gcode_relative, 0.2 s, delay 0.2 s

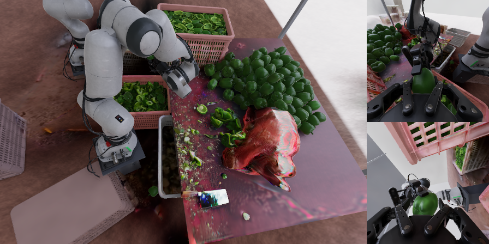R 321 -6 615, -26 95 18, -30 10 -95, 86. L 323 -23 603, 20 -74 -64, -97 -26 0, 60. Camera 68 -814 1302, 29 38 -88, 88 -46 9

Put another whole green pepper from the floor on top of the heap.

T1 G91 G1 X-0.1 Y-0.4 Z0.9 A0.2 B0.0 C-0.1 S23.8
T2 G91 G1 X0.6 Y-0.5 Z1.0 A-0.2 B-0.2 C0.1 S21.3
